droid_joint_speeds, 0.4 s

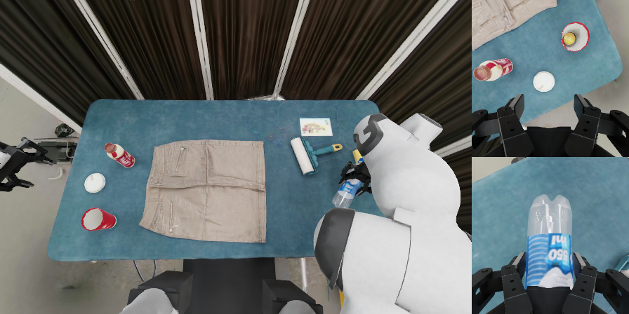R joints 17 38 -45 -108 29 105 122, 471 -436 96, -38 24 -89, 49 87 2, 57. L joints -17 -18 50 -129 15 117 95, 386 544 313, 0 0 -100, -91 42 0, 62. Camera 264 -6 884, 35 1 -94, 8 -100 2

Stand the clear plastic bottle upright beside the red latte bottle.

[0.18, -0.26, -0.06, -0.03, -0.33, -0.09, -0.15, 0.80, 0.00, 0.00, 0.00, 0.00, 0.00, 0.00, 0.00, 0.27]
